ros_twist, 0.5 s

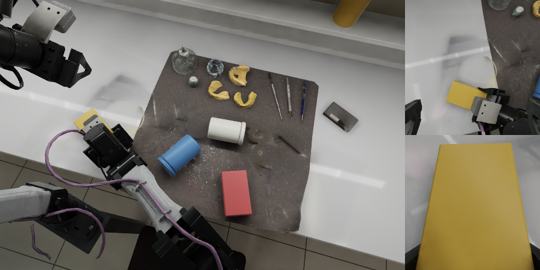R 218 346 16, 24 73 -64, 95 -32 0, 70. L 281 360 311, 48 2 -88, 2 -100 -1, 90. Camera 112 -42 761, 32 17 -93, 46 -89 0

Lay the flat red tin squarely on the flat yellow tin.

right_twist: {linear: {x: 0.001, y: -0.001, z: -0.004}, angular: {x: -0.02, y: 0.00, z: 0.00}}
right_gripper: {position: 0.090}
left_twist: {linear: {x: 0.000, y: 0.000, z: 0.000}, angular: {x: 0.00, y: 0.00, z: 0.00}}
left_gripper: {position: 0.090}
